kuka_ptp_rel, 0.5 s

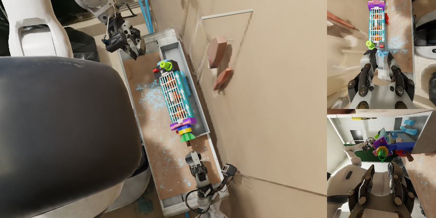R joints -23 -36 -17 -82 73 -43 55, 319 -84 167, -6 100 2, -1 2 -100, 41. L joints -88 -43 146 -129 66 18 48, 219 299 251, 38 -72 -58, -86 -4 -52, 26. Camera 216 -62 1056, 5 18 -98, 97 -25 0

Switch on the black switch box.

END
